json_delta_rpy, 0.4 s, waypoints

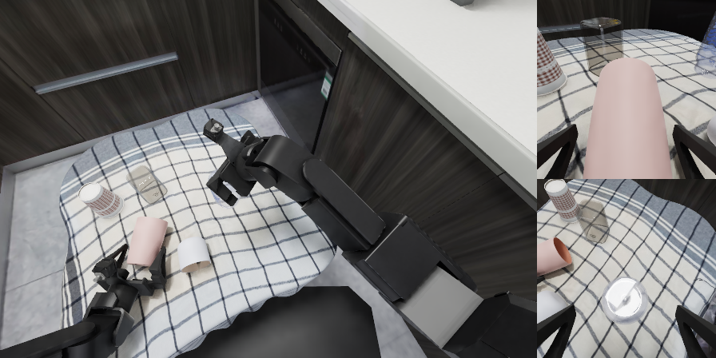R 493 112 179, 36 60 -71, 87 -49 2, 98. L 357 321 34, 96 -7 -29, -8 -100 1, 92. Base. Camera 218 26 615, 50 -1 -87, -1 -100 0

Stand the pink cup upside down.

{"right": {"position": {"x": -0.1, "y": 0.0, "z": -0.1}, "rotation": {"roll": -0.1, "pitch": 0.0, "yaw": 0.1}, "grip": 1.00}, "left": {"position": {"x": -0.8, "y": -0.5, "z": -1.0}, "rotation": {"roll": 0.2, "pitch": 0.3, "yaw": -0.2}, "grip": 0.73}}
